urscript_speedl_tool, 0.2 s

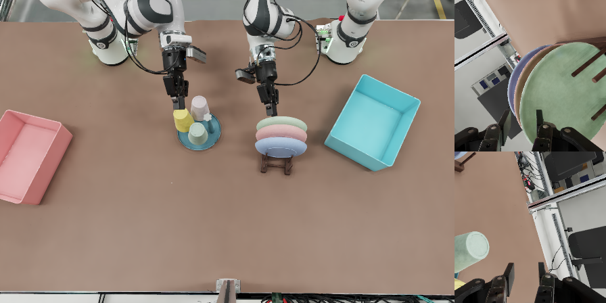R -172 779 445, 7 43 -90, -26 -86 -43, 32. L 145 844 454, 15 31 -94, 51 79 34, 32. Camera 1032, -1 94 34, 100 2 0

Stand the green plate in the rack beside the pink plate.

speedl(in_tool([0.000, 0.000, 0.000, 0.00, 0.00, 0.00]), a=5) # right
rq_move(161) # right
speedl(in_tool([-0.002, -0.011, -0.095, 0.00, 0.00, 0.00]), a=5) # left
rq_move(159) # left
